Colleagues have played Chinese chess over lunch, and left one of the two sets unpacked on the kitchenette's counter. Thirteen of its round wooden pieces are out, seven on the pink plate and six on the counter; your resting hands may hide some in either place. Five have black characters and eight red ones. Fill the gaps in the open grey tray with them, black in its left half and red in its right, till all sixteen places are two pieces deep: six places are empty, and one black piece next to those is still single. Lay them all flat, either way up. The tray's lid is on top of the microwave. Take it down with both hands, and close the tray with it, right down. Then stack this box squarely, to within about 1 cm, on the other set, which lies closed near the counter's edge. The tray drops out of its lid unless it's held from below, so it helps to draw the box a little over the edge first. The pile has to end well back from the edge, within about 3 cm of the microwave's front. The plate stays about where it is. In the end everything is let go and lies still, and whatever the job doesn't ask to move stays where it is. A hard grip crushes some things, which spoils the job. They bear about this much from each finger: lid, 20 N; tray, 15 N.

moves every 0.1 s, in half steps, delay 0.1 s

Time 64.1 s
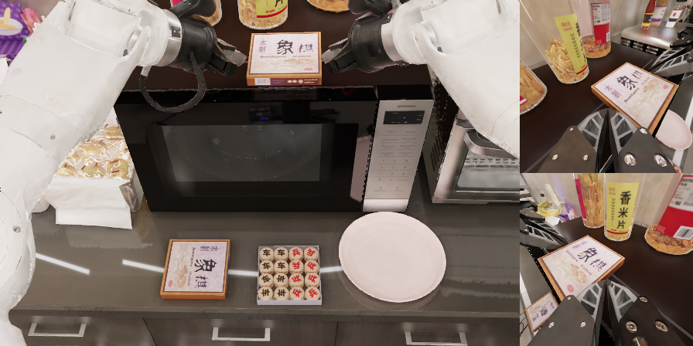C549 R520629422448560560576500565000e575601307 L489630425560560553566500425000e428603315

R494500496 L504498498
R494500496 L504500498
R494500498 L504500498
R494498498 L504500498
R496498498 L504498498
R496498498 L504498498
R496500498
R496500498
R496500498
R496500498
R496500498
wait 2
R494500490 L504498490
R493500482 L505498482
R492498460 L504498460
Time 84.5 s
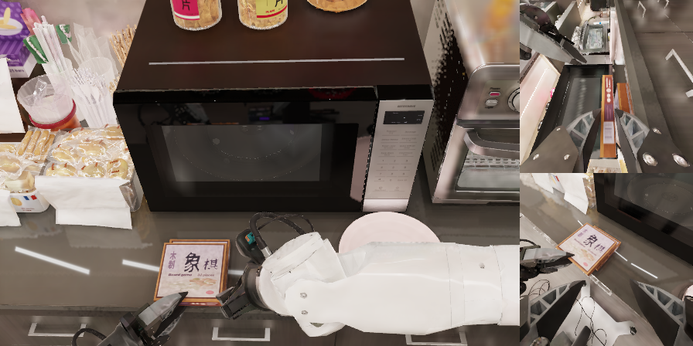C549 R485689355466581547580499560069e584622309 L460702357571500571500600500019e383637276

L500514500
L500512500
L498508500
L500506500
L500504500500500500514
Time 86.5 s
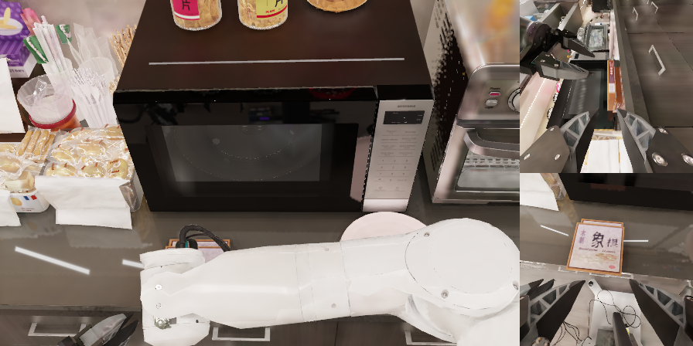C549 R465695349498591542600501503069e546626318 L435703348571500571500600500028e380634264

R476548499496516496500 L382488498
R488562501 L398490499
R498554500 L430492499
R500536500 L454498498
R500516502 L482502497
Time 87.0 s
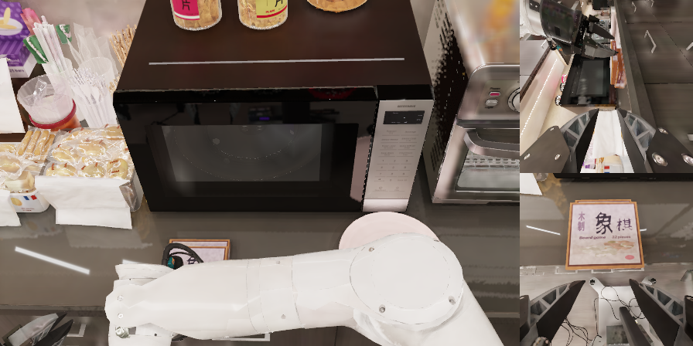C549 R460706349504592539600499493069e534629316 L412700348570499571500600501028e379633260

R500506500 L496502498
hold
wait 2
R500502504
R500502510
R501502520
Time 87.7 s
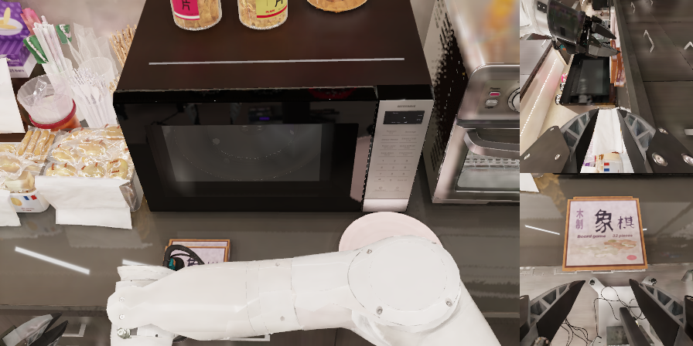C549 R460708350504592539600499493069e534630316 L409700348570500571499600501028e379633261

R501502528
R504502534
R504504534
R504504534
R502502532
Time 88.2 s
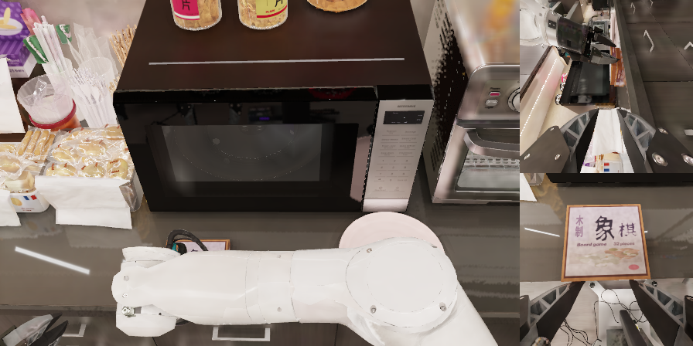C549 R460709357504592539600499493069e533631316 L410700348570500571500600501028e379633261

R502502534
R502502536
R504500538
R504500540
R504500540
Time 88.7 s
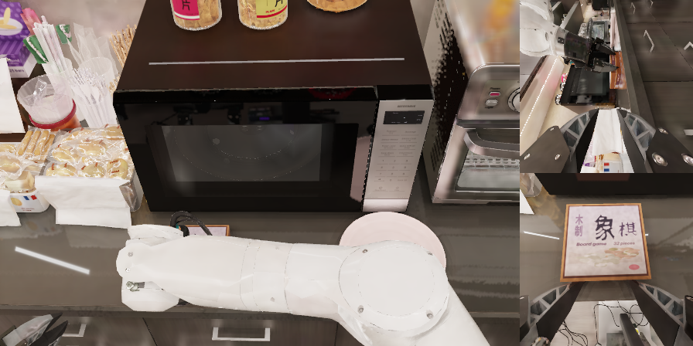C549 R460709366503592539600499493069e531632315 L409700348570500571500600501028e379633261

R504500538
R504500538e488516497
R504500538e486518495
R503500526
R501500518
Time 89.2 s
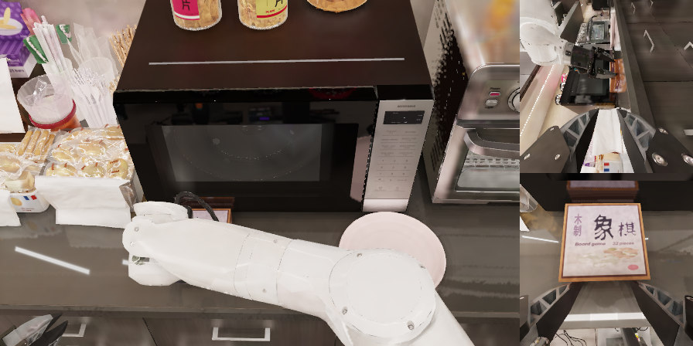C549 R461709375504592539600499493069e528634314 L409700348570500571500600501028e379633261

R498500508
hold
R499498488
R499496478
R498476458
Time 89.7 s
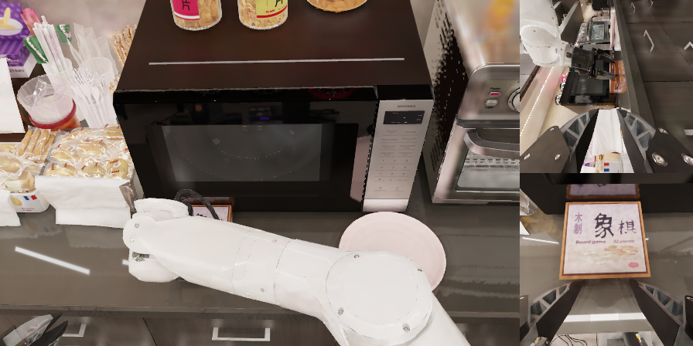C549 R461709375504592539600499493069e528634314 L409700348570500571500600501028e379633261

R499456444
R497438444
R498432454
R499446470
R499464480
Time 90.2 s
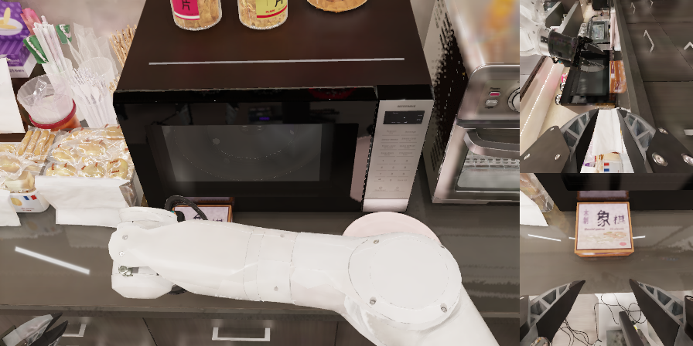C549 R460697363504592539600499493069e533628316 L409700348570500571500600501028e379633261

R502484490
R500494496
hold
hold
hold
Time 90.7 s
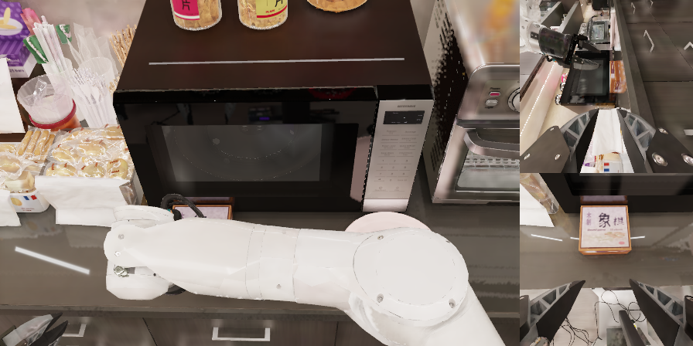C549 R460694362504592539600499493069e533626316 L409700348570500571500600501028e379633261

hold
hold
hold
hold
hold
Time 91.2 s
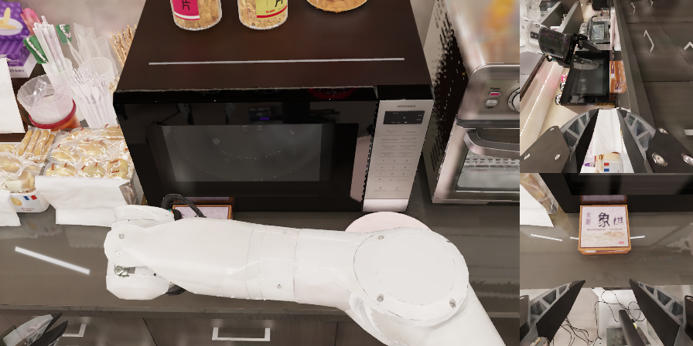C549 R460694361504592539600499493069e534626316 L409700348570500571500600501028e379633261

hold
hold
hold
hold
hold
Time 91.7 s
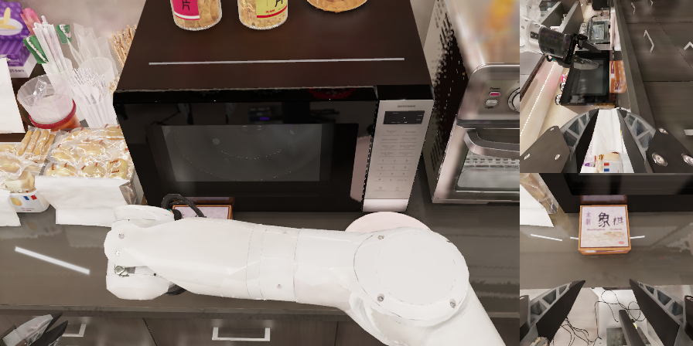C549 R460694361504592539600499493069e534626316 L409700348570500571500600501028e379633261

done
